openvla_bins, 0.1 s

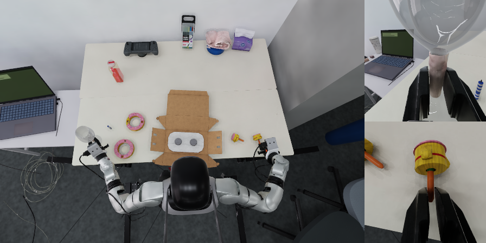R 416 124 984, -17 -41 89, 97 -22 8, 7. L -449 82 921, -56 -78 28, 83 -49 27, 14. Camera 1016, 0 -31 -95

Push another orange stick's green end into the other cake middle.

128 128 129 128 128 128 0 123 131 131 129 132 124 0
